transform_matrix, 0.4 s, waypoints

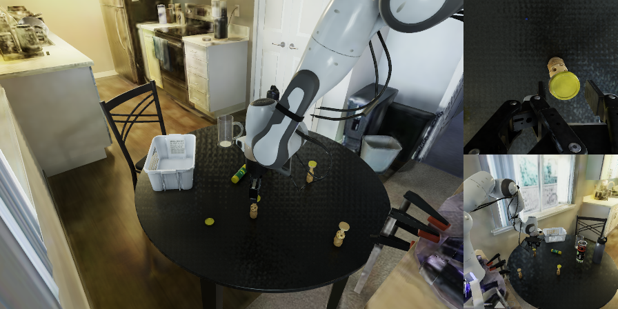R 572 183 100, 0 0 -100, -62 79 0, 48. Camera 90 678 722, 65 -52 -55, -63 -78 1
matrix: -0.786 -0.618 0.001 0.572 -0.618 0.786 0.001 0.183 -0.001 0.000 -1.000 0.100; gripper: 0.048

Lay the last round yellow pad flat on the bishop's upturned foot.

matrix: -0.776 -0.630 0.034 0.581 -0.629 0.777 0.021 0.199 -0.040 -0.005 -0.999 0.128; gripper: 0.068
